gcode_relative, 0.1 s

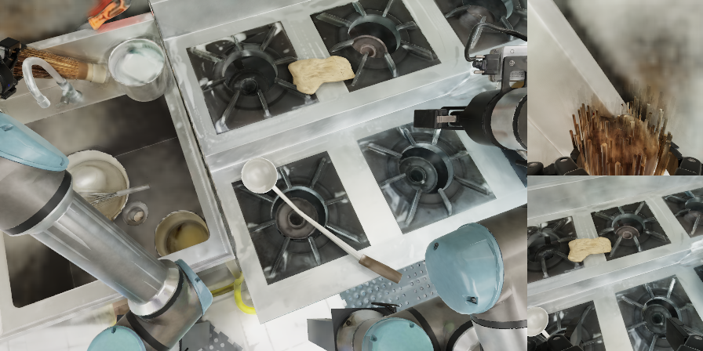R 376 -323 772, 50 1 -86, 1 -100 0, 88. L 718 611 498, 81 4 -58, 54 -41 73, 79. Camera 75 -3 1318, 35 -2 -94, -3 -100 1

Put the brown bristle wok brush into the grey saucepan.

T2 G91 G1 X-0.4 Y1.6 Z1.1 A0.0 B0.0 C0.0 S38.3
